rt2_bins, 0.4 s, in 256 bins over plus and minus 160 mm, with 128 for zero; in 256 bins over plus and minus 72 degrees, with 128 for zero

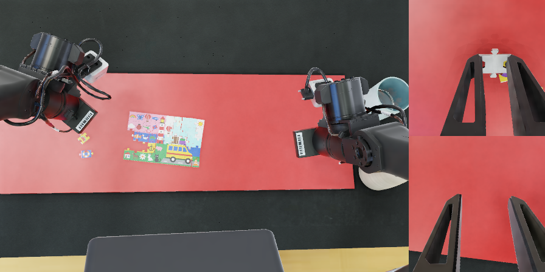R 293 -275 83, 25 3 -97, 15 -99 1, 34. L 370 159 45, 18 -17 -97, -67 -74 0, 18. Camera 150 -3 852, 19 -9 -98, -4 -100 8

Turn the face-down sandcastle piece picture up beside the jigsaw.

0 128 128 128 128 128 128 161 130 116 137 119 119 81 212
